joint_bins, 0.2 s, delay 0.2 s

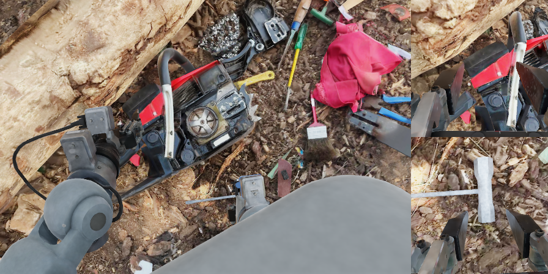R joints -80 64 -9 103 69 -16 64, 247 -172 35, 32 -14 -94, -38 -92 1, 43. L joints 37 -51 30 -111 -73 26 -37, 484 -18 275, 63 -45 -63, -42 -88 21, 54. Camera 84 25 1191, 29 -16 -94, -50 -87 0

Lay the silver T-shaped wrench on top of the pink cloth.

129 128 128 126 128 128 126 111 128 128 128 128 128 128 128 138
